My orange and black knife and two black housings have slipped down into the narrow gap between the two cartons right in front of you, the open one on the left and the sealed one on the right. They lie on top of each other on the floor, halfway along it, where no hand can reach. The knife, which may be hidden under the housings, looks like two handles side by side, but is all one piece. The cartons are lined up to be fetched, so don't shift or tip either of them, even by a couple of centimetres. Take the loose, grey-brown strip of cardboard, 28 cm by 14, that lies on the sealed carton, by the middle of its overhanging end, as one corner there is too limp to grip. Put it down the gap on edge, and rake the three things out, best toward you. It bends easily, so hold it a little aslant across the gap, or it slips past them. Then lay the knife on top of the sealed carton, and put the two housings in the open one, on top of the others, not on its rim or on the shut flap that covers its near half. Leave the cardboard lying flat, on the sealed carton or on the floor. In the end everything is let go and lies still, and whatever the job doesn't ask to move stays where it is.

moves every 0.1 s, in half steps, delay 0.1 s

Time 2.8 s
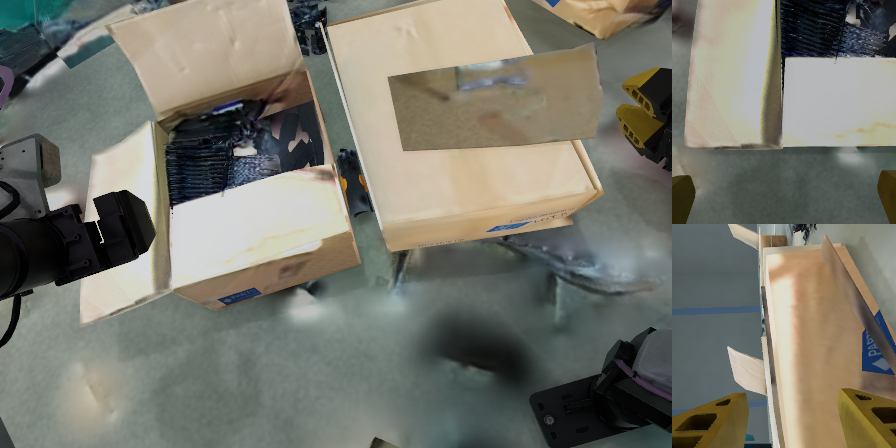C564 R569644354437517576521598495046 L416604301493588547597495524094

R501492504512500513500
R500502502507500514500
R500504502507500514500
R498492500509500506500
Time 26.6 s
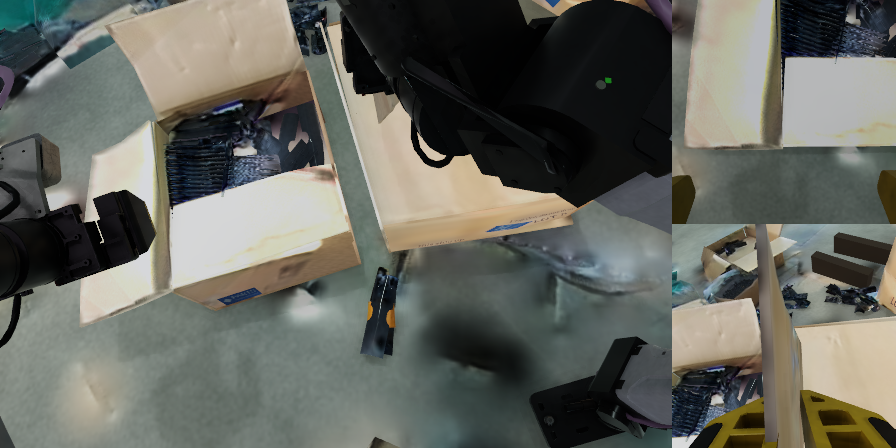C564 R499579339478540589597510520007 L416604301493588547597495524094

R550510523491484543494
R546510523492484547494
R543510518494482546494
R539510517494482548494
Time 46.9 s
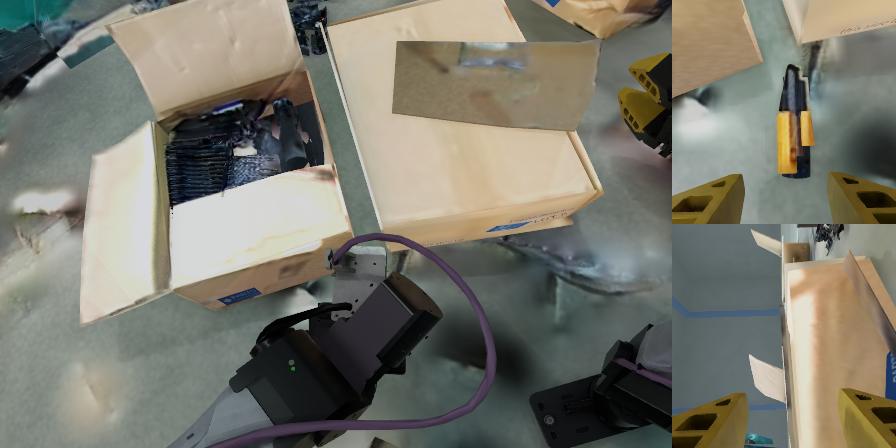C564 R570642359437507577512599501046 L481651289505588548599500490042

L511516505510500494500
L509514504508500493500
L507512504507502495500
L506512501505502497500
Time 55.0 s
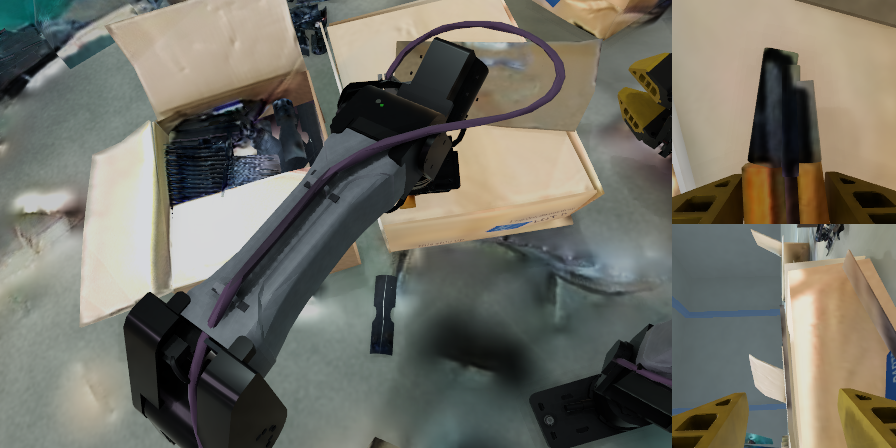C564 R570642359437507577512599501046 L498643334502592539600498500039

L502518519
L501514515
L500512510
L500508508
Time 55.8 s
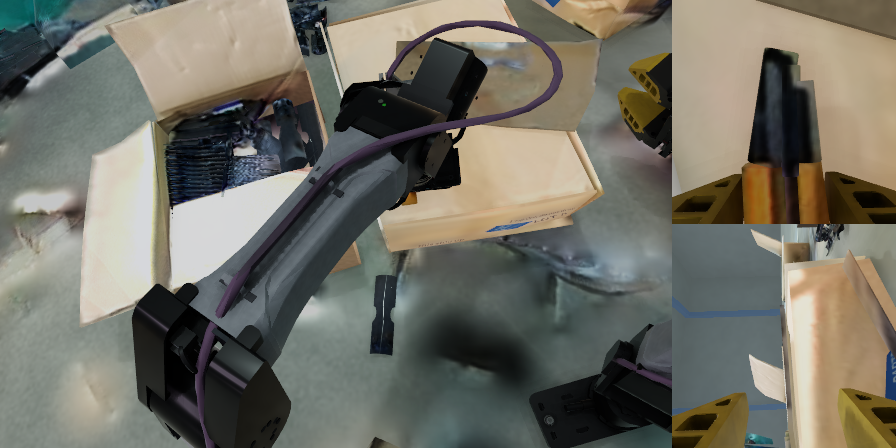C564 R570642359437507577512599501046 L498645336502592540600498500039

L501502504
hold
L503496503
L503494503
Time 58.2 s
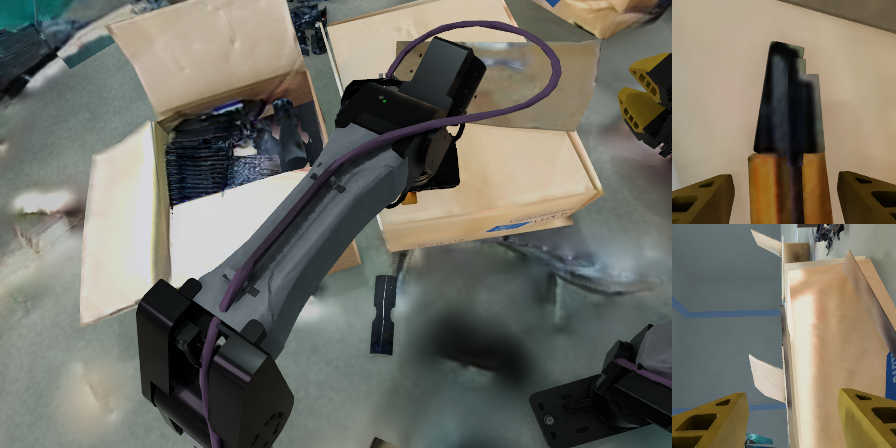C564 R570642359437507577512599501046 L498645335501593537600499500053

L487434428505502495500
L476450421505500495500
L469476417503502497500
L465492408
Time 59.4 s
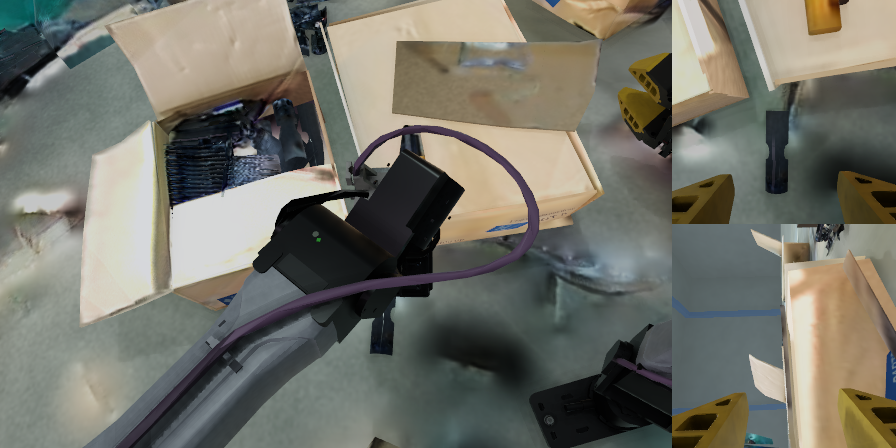C564 R570642359437507577512599501046 L488639302505593536600499491053

L476500441
L478516450
L479538454502498498500
L481546455
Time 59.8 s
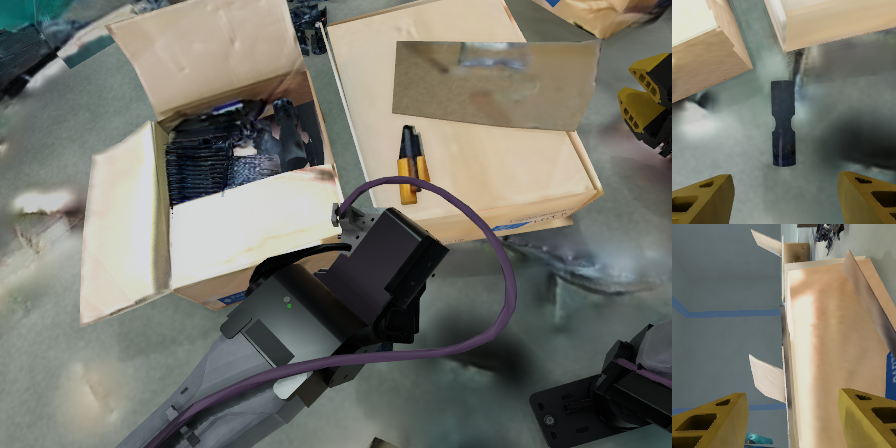C564 R570642359437507577512599501046 L485641292506593537599498487053

L490550473
L500548492506498491500
L502552500508498492500
L507544504508498492500
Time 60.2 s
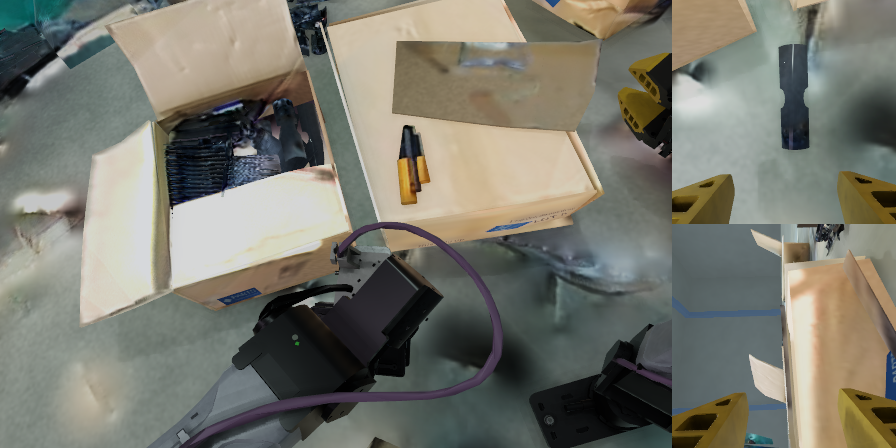C564 R570642359437507577512599501046 L481653286503594533599501487053

L511522506508498490500
L512514509508498490500
L511514506508498492500
L507518504506498493500
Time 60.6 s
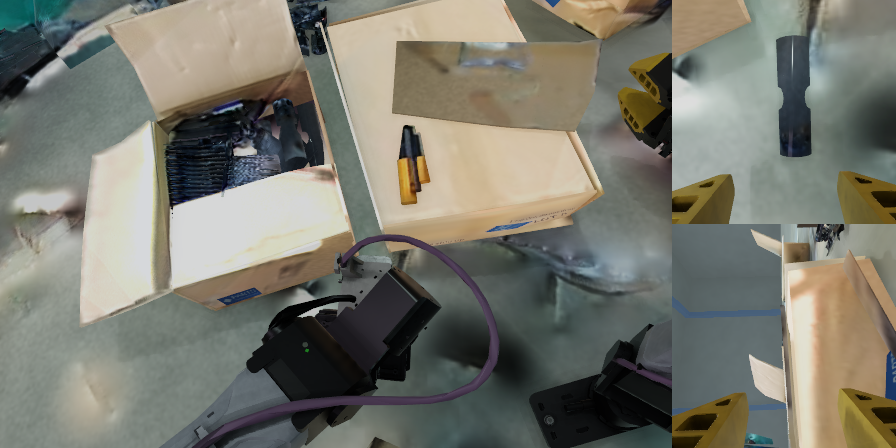C564 R570642359437507577512599501046 L481657286505594535599500487053

L505518503506498493500
L505516503506498493500
L505516503505498495500
L505516503503498495500
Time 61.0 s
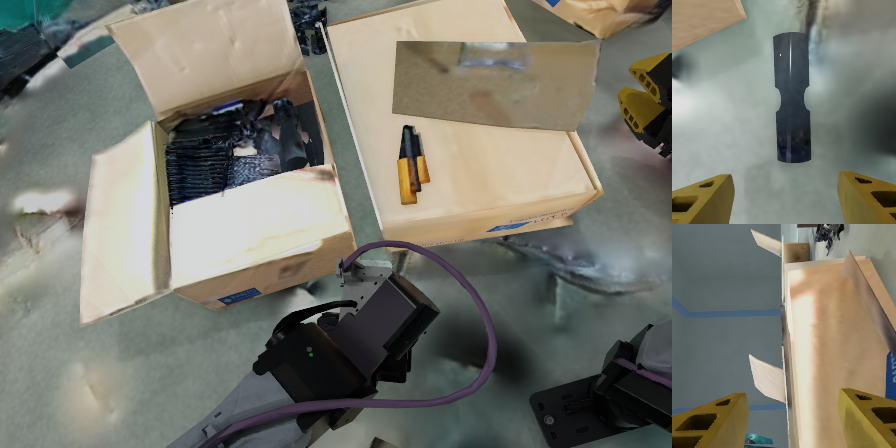C564 R570642359437507577512599501046 L482660286505593536599499487053

L505514503503498495500
L503510503
L504506501
L504504501
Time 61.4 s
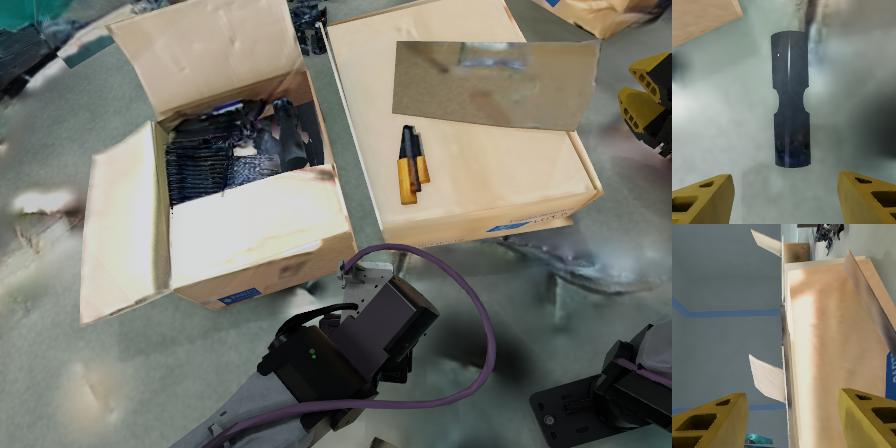C564 R570642359437507577512599501046 L482662286506593536599499487053

L502504500
L502504500
L500504498
hold
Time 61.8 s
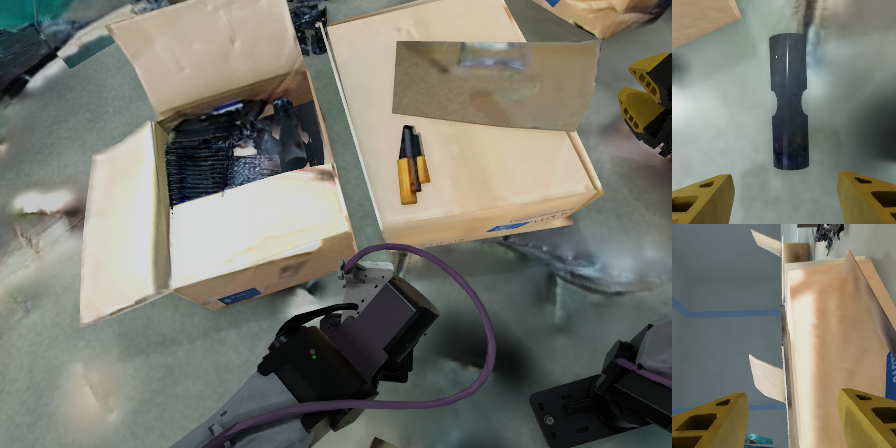C564 R570642359437507577512599501046 L482662287507593537599498487053

hold
hold
L502496500
hold
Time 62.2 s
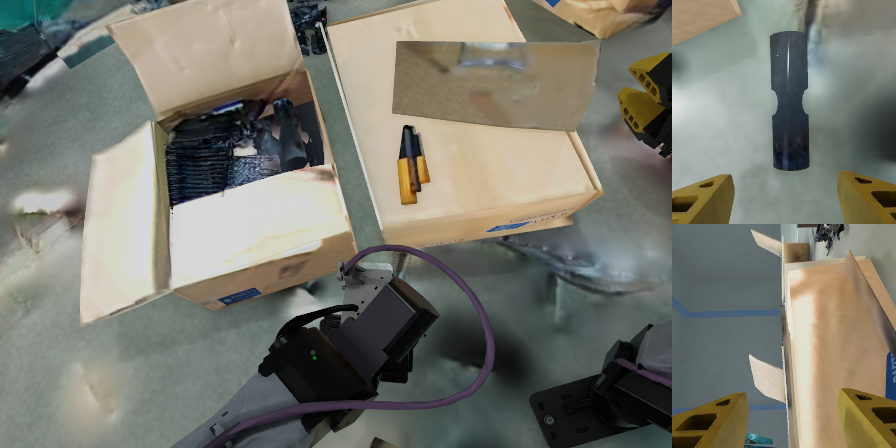C564 R570642359437507577512599501046 L482663287507593537599498487053

hold
hold
hold
hold
hold
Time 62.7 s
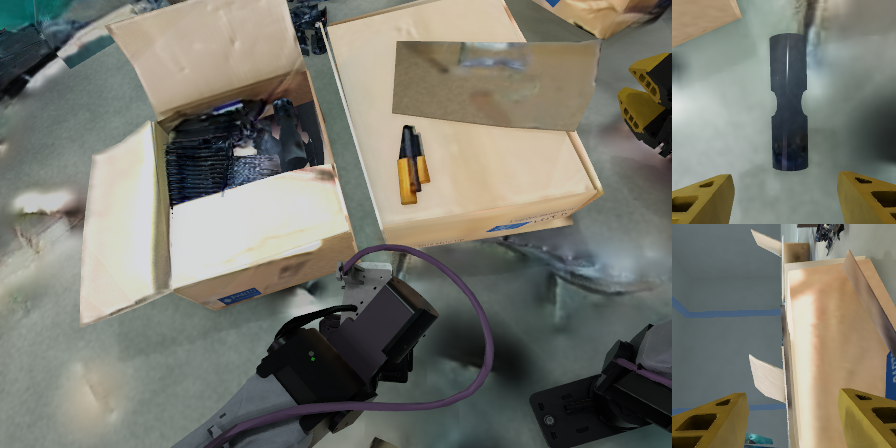C564 R570642359437507577512599501046 L482663287507593537599497488053

hold
L503520507
L505540515
L506560520
L507562522
L509552525
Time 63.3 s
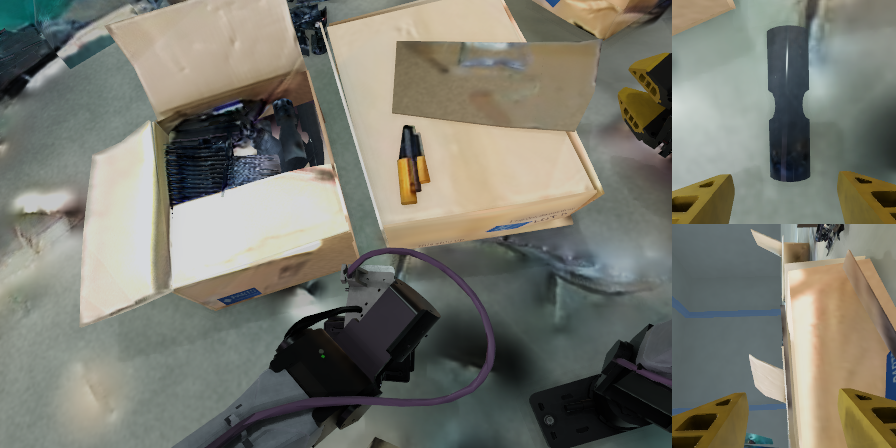C564 R570642359437507577512599501046 L482669287506593536599498488053

L513536523
L512530521
L509526516
L503526513
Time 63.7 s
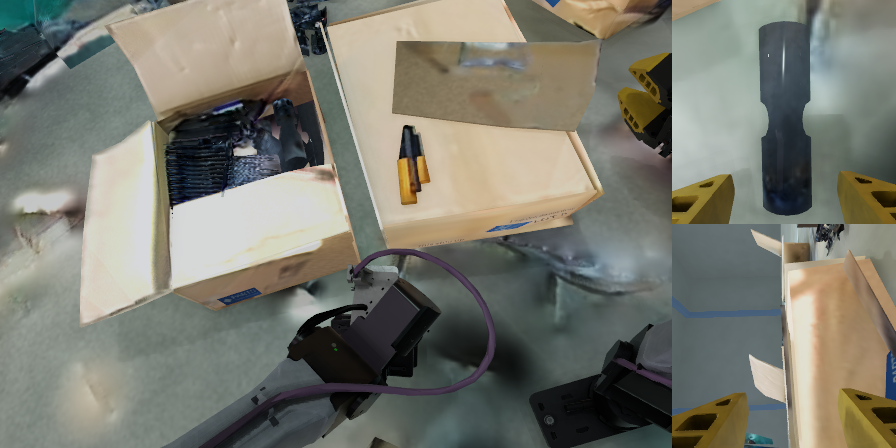C564 R570642359437507577512599501046 L483675290507593537599497488053

L502524511
L502524511
L500524508
L500524508
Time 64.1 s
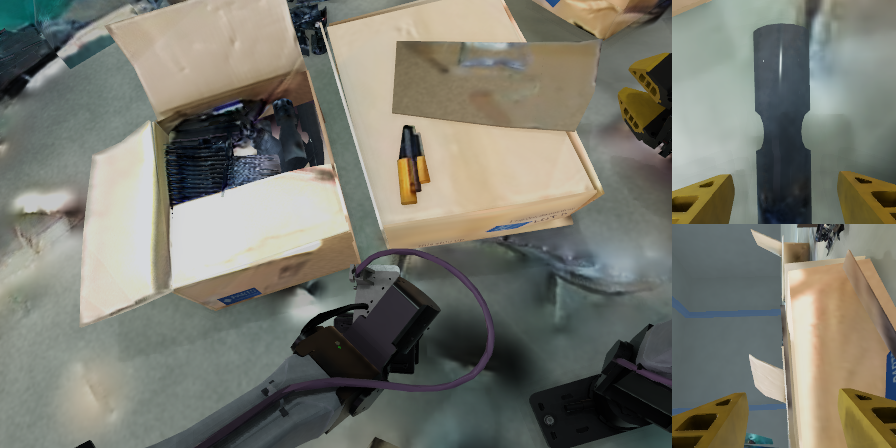C564 R570642359437507577512599501046 L484677291508592538599497488053

L499518506
L499514504
L499510504
L498510502
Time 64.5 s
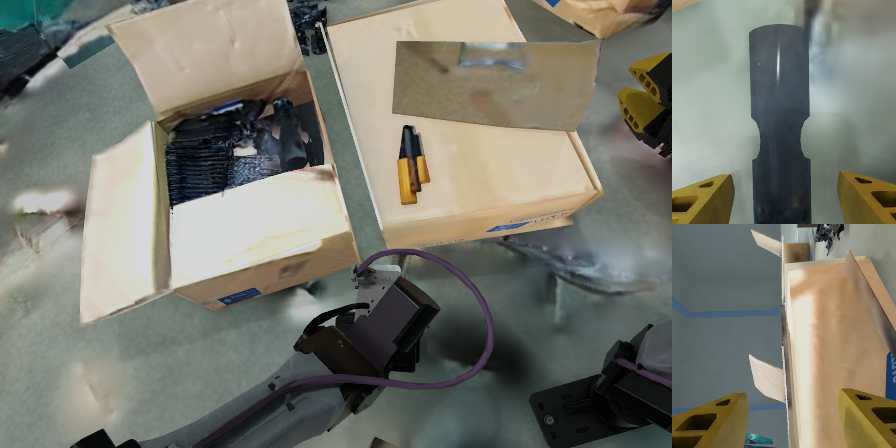C564 R570642359437507577512599501046 L484679292508592538599496488053

L496510499
L496510499
L496510499
L496506499
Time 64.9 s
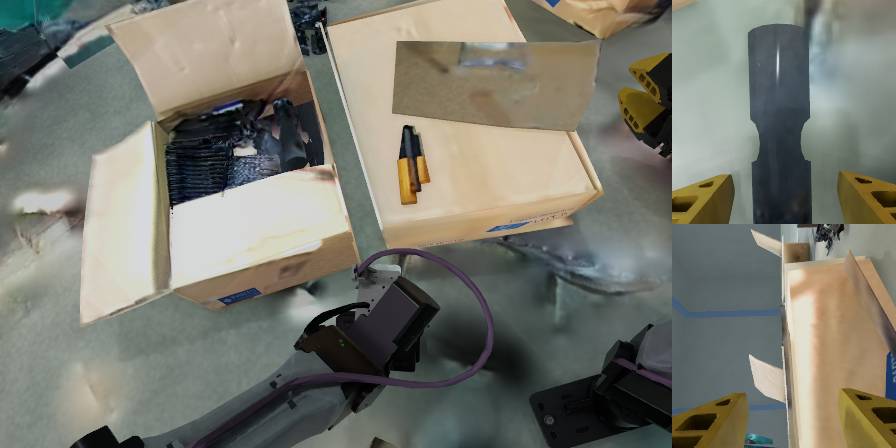C564 R570642359437507577512599501046 L484679292508592537599497487053

hold
hold
hold
hold
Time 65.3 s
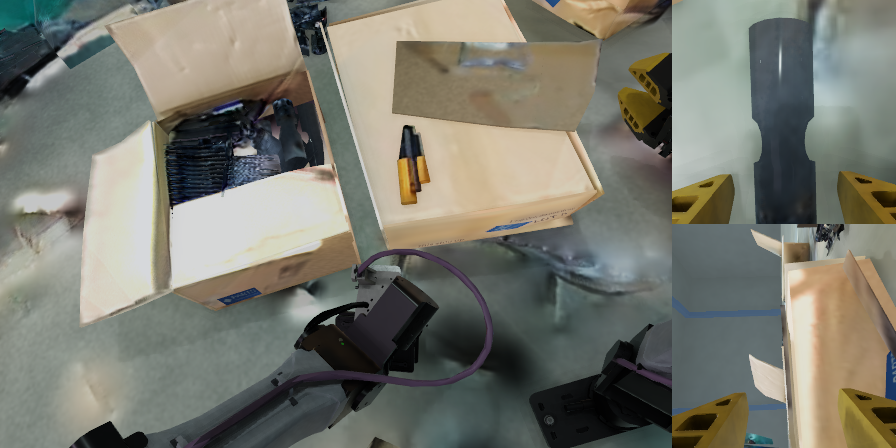C564 R570642359437507577512599501046 L483680292508593537599497487053

L500498500500498500460
L500498500500498500460
L500498500500498500465
L502500500500500500471
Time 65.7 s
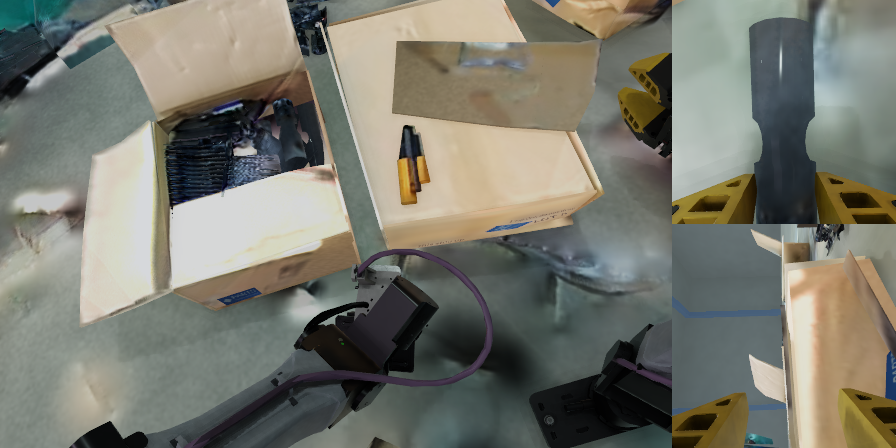C564 R570642359437507577512599501046 L483680292507593537599497487030

L502498500500500500471
L502500500500500500471
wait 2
L500474498
L501448494
L502406492
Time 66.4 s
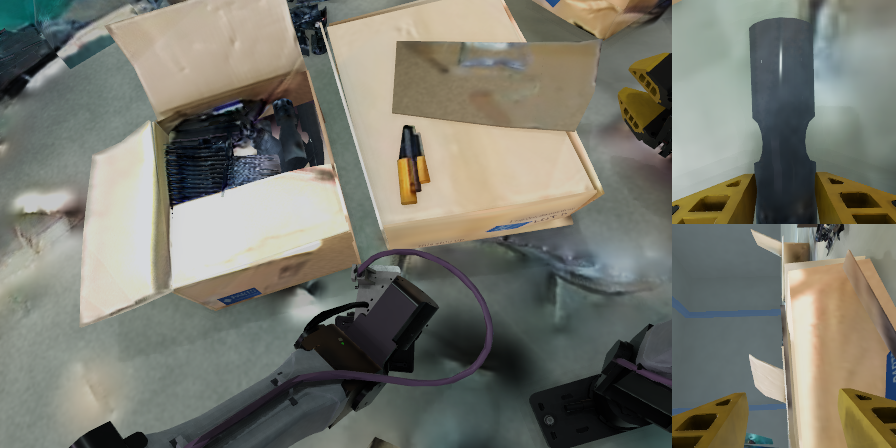C564 R570642359437507577512599501046 L483680291507593536599498487030

L504374493
L500360490
L490362481
L480370479494498509490
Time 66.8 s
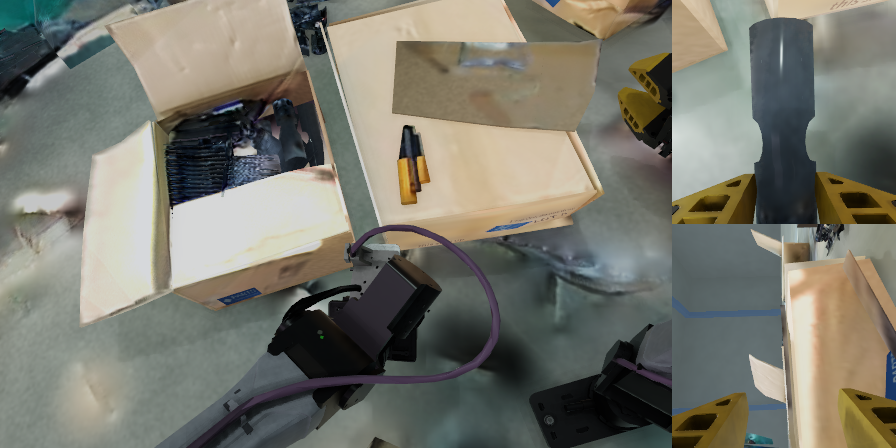C564 R570642359437507577512599501046 L486657293511591540599494487030

L476374480494498511490
L465394500494496509490
L453412518494494509490
L440450540494492509490
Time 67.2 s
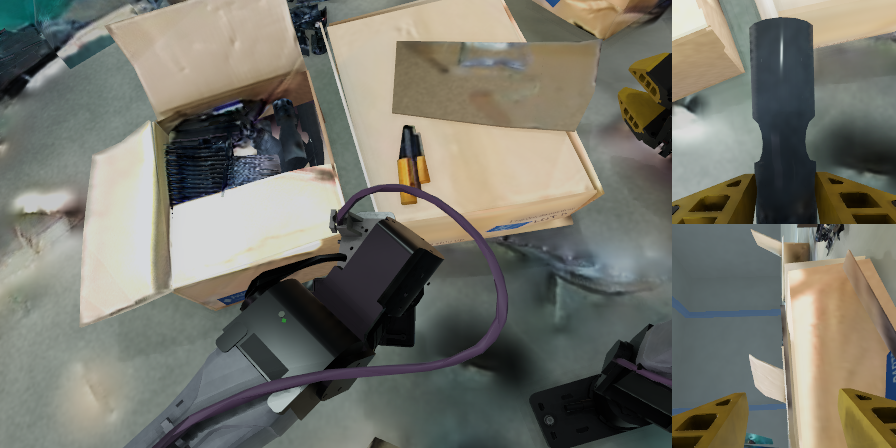C564 R570642359437507577512599501046 L485639294510591540599494489030

L439478552492492508490
L449494554492496507490
L456496560495498503490
L461490567500498500490
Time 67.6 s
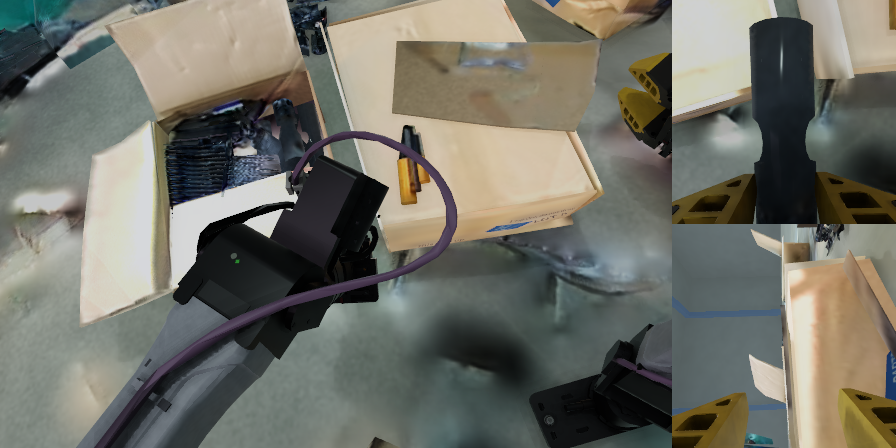C564 R570642359437507577512599501046 L475636303503593537600497498030

L461490575504498499490
L479488559
L480486563507502497490
L475484568507500497490
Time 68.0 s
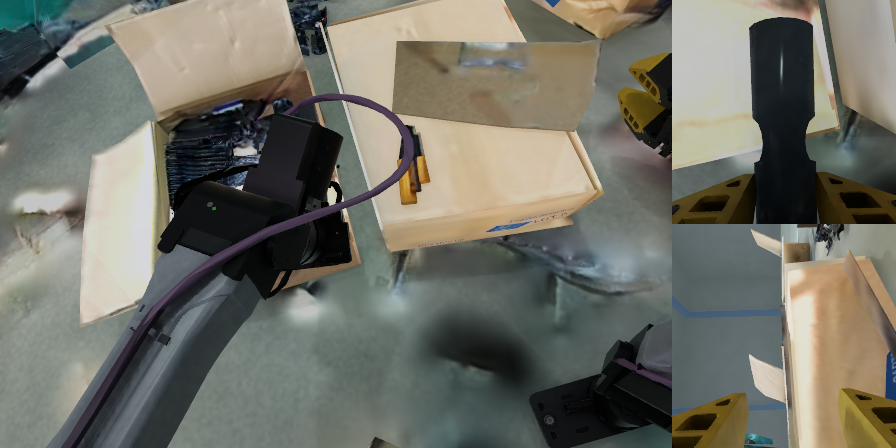C564 R570642359437507577512599501046 L467637312501594535600498503030

L463484586507494497490
L474488564507498497490
L476488564506498499490
L471486567507498497490
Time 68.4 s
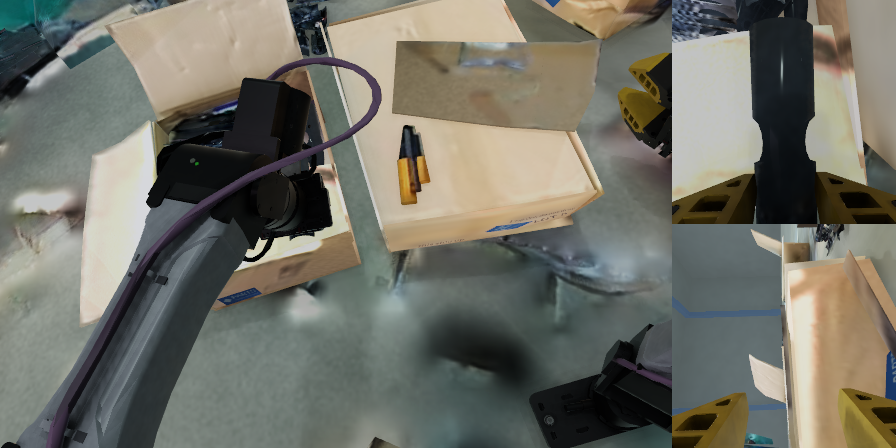C564 R570642359437507577512599501046 L461637321499594535600498508030

L459486583509494498490
L470490563506496499490
L472490561506498499490
L471488567506498499490
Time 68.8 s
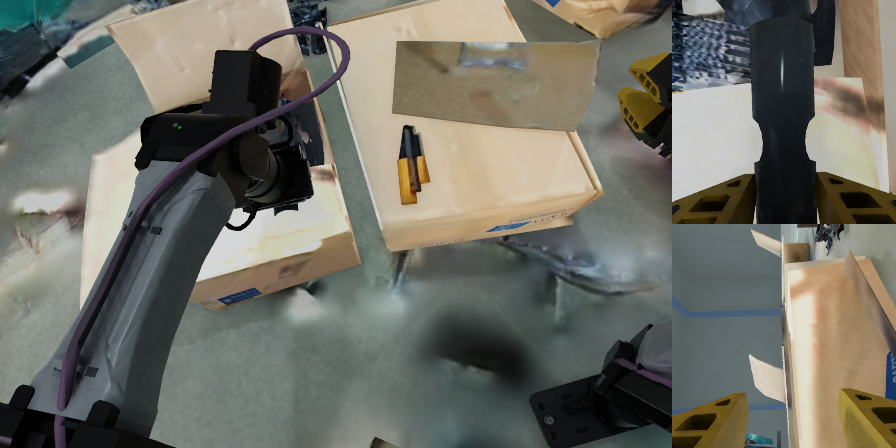C564 R570642359437507577512599501046 L455638331498594535599498513030

L457488583506494499490
L466492560504496499490
L469498559504496499490
L468500561502496498490
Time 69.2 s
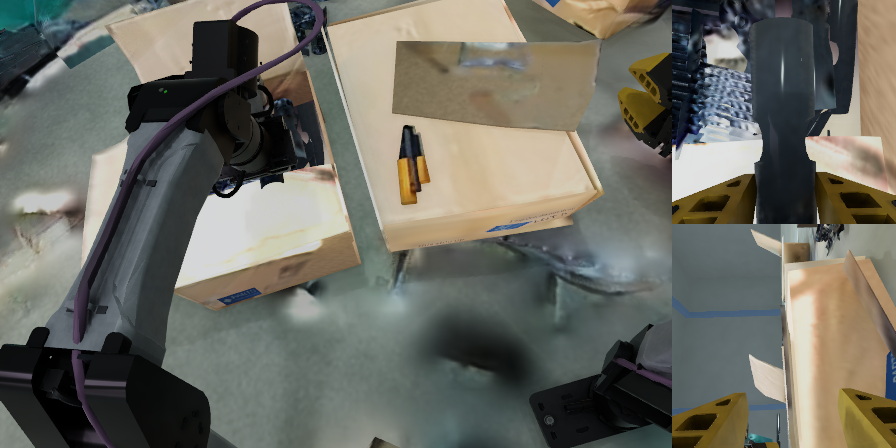C564 R570642359437507577512599501046 L449638341496593536598497518030

L462500571504494499490
L463518564502494500490
L472528545
L481530539502498500490
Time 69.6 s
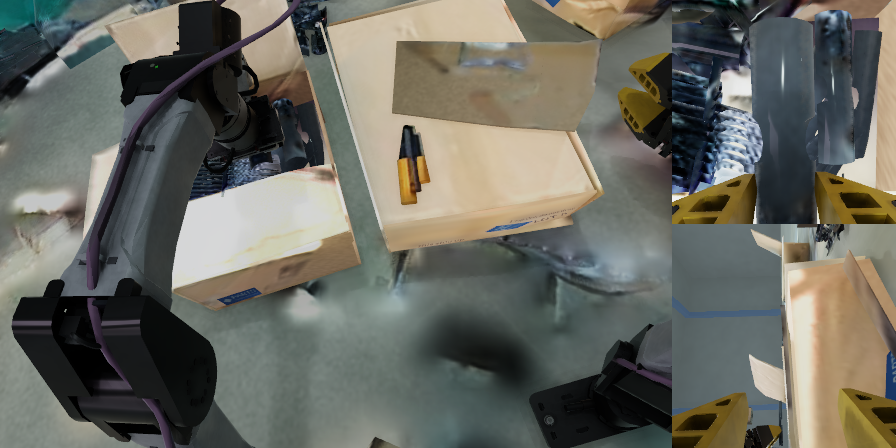C564 R570642359437507577512599501046 L444640350495593535597497522030

L486520538
L490514535508500500490
L491508531510502500490
L494508525508502500490
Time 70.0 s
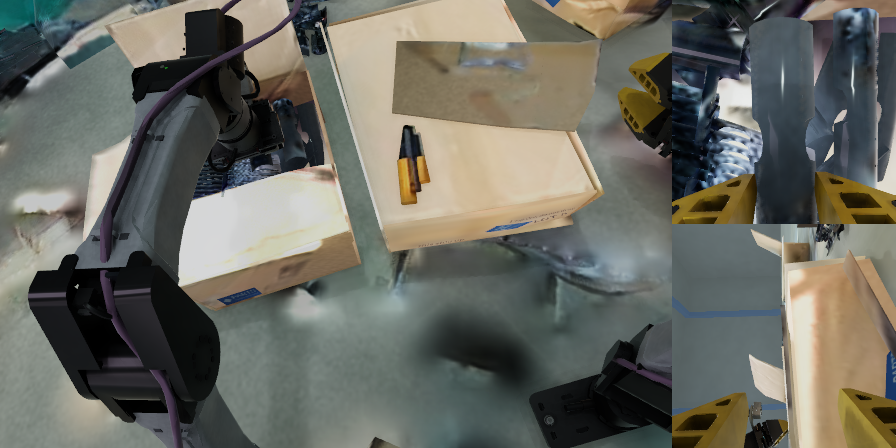C564 R570642359437507577512599501046 L442646353494594534597498524030

L495516521506502499490
L495524515
L495528511
L495528511
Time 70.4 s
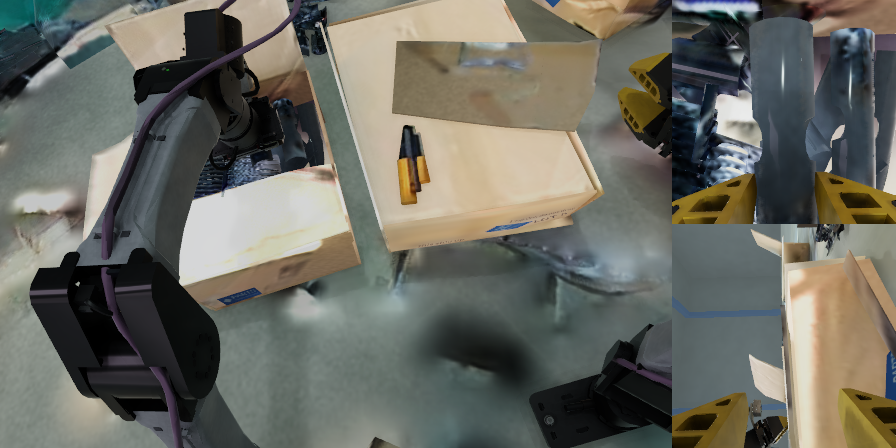C564 R570642359437507577512599501046 L441647355494593537597497524030

L495522511
L495516511
L496512509
L496510507
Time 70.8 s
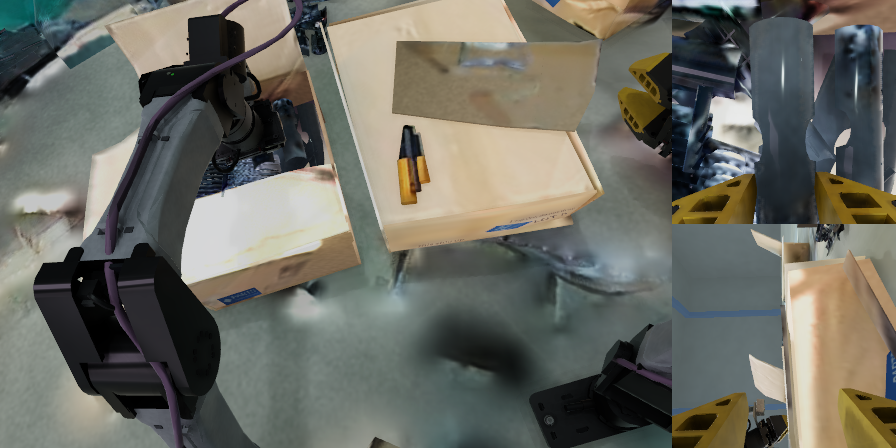C564 R570642359437507577512599501046 L441649356494593537597497524030

L497512505
L497510505
L497510503
L499506504
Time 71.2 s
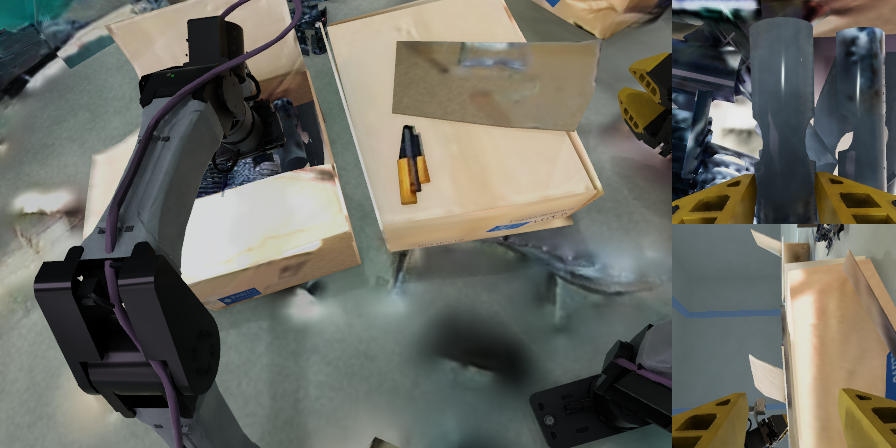C564 R570642359437507577512599501046 L441649356494593537597497523030

hold
hold
hold
hold
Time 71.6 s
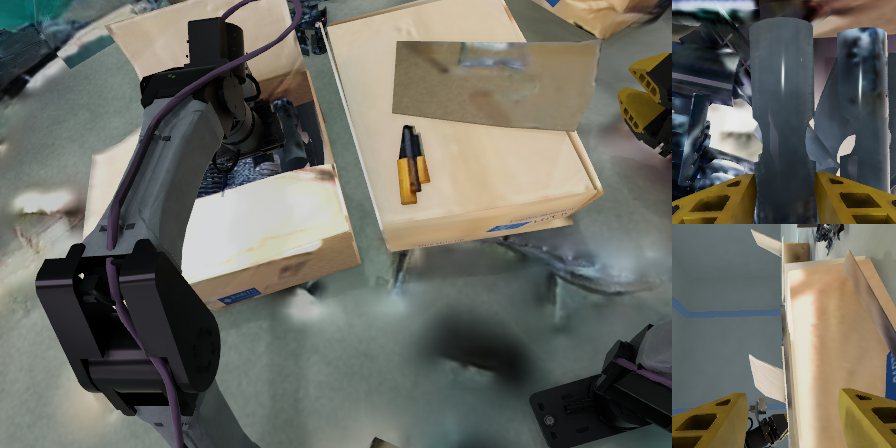C564 R570642359437507577512599501046 L441650357495593537597496523030

hold
L500500498500500500514
L500500498500500500514
L500500500500500500513
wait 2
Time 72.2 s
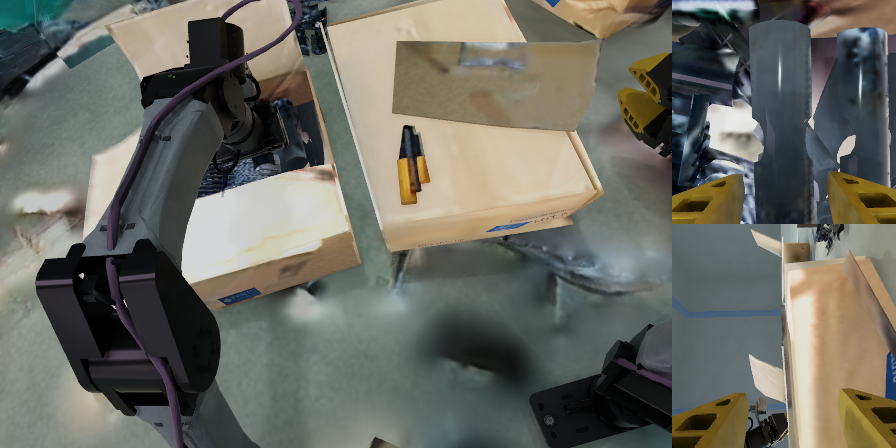C564 R570642359437507577512599501046 L441650357495593537597496523042

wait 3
L502480490
L504462482
L509430469
L511398459
L516368456506500501500
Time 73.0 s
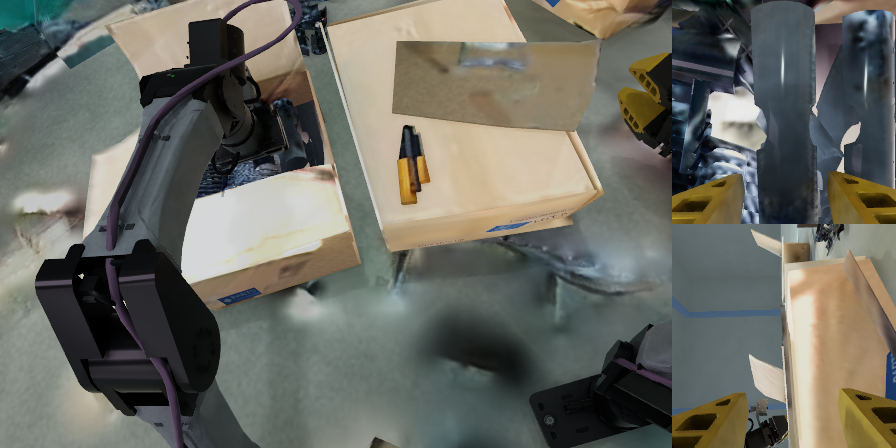C564 R570642359437507577512599501046 L441649354495594534597497523042

L515354450508498502500
L515372450
L514398448
L508436457
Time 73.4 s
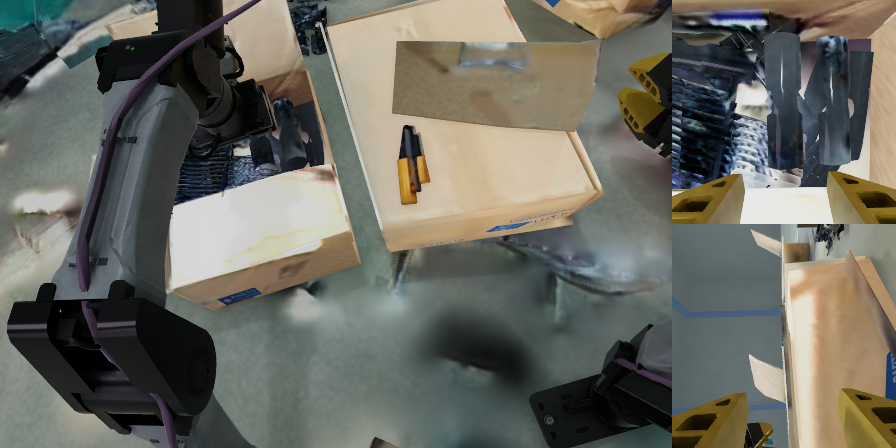C564 R570642359437507577512599501046 L442632351495592538597496522042

L503460466
L501470476
L502468482
L501466486506498501500
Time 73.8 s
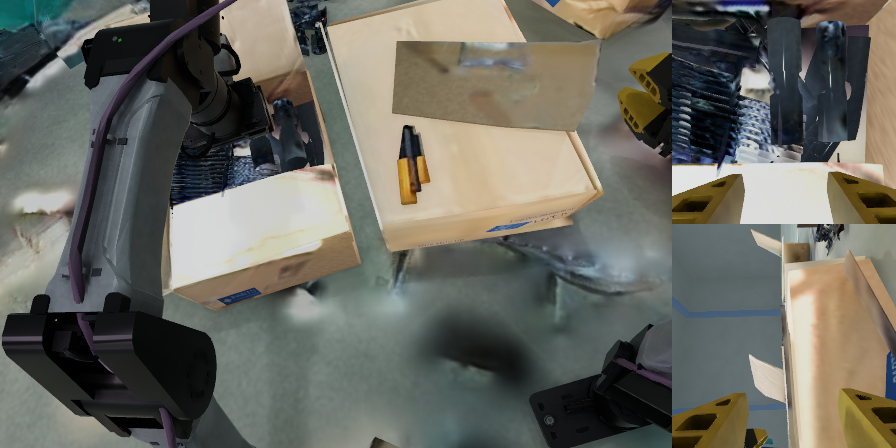C564 R570642359437507577512599501046 L443629347495594534597497523042

L503466488506498501500
L502466492508498502500
L501474496506498501500
L500486498
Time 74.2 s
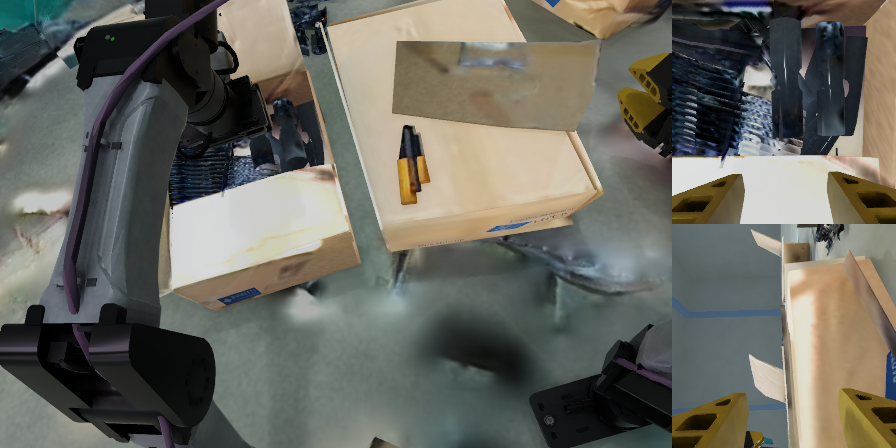C564 R570642359437507577512599501046 L443626346494593536597497523042

hold
L500506500
L500508502
L500508502
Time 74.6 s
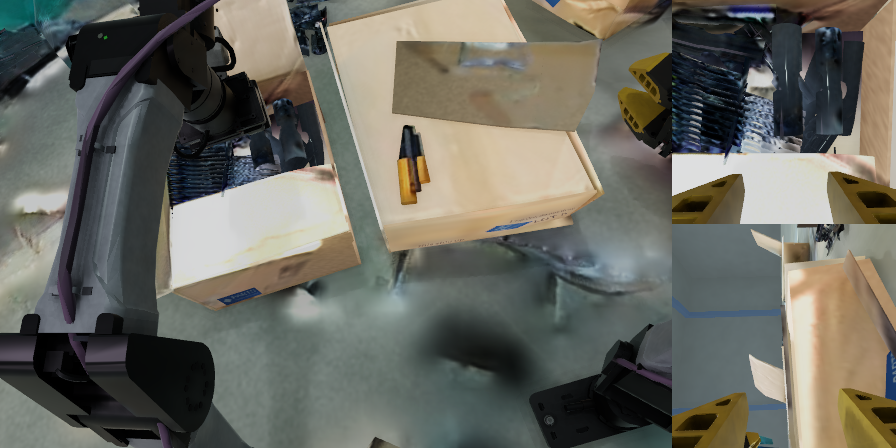C564 R570642359437507577512599501046 L443624346494593537597497524042

L500506502
L500506502
L500506502
L500506502
L500506502
L500506502
L500506502
L500506502
L500506502
L500506502
L502506502
L502506502
L502506502
L500506502
L500504500
hold
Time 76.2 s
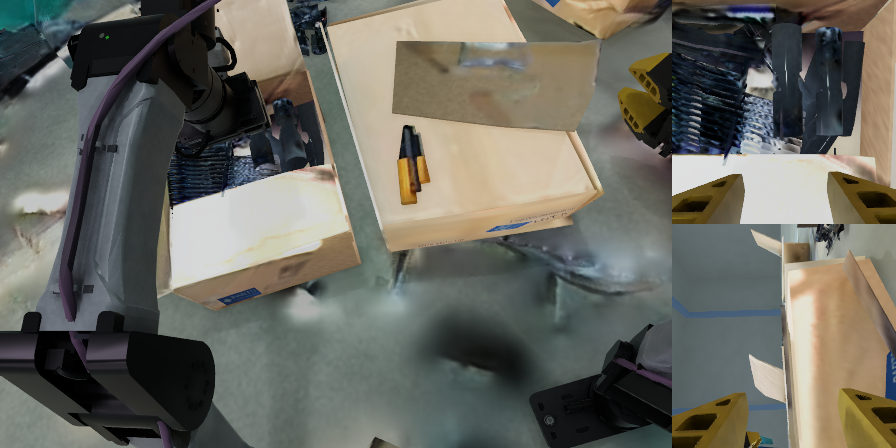C564 R570642359437507577512599501046 L443624346494593537597497524042

done
